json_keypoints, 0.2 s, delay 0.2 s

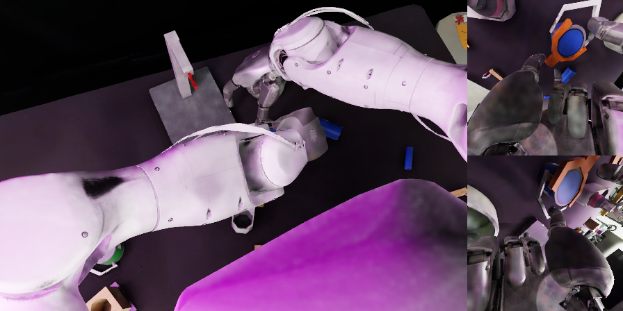R 519 -55 52, -34 13 -93, -87 -41 26, 76, tips -52 -57 196, -50 -149 200, -24 -81 96, -2 -80 89, 17 -88 80. L 396 -98 77, 24 8 -97, 47 -88 4, 33, tips -43 75 187, -42 122 193, -24 86 93, -4 87 86, 15 92 76. Camera 187 88 795, 31 -10 -94, -31 -95 0
{"right": {"points": [560.0, -70.2, 163.7, 561.2, -35.0, 39.3, 477.1, -74.2, 64.5], "thumb": [-51.6, -56.7, 195.9], "index": [-49.9, -148.8, 200.3], "middle": [-23.6, -80.7, 96.0], "ring": [-1.9, -80.4, 89.5], "little": [16.9, -87.8, 80.3]}, "left": {"points": [367.2, -107.5, 193.2, 408.0, -121.5, 78.1, 383.4, -74.8, 75.9], "thumb": [-43.2, 75.5, 187.5], "index": [-42.3, 122.2, 192.9], "middle": [-24.2, 86.4, 93.0], "ring": [-4.4, 86.5, 86.1], "little": [14.6, 91.9, 75.9]}}

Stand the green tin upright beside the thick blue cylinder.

{"right": {"points": [569.7, -57.0, 187.3, 572.2, -21.4, 62.7, 486.2, -61.7, 88.2], "thumb": [-51.5, -56.8, 195.9], "index": [-49.8, -148.4, 200.4]}, "left": {"points": [353.4, -53.8, 255.0, 392.1, -69.7, 139.2, 365.5, -21.4, 136.9], "thumb": [-42.9, 76.2, 187.3], "index": [-42.0, 121.4, 192.7]}}
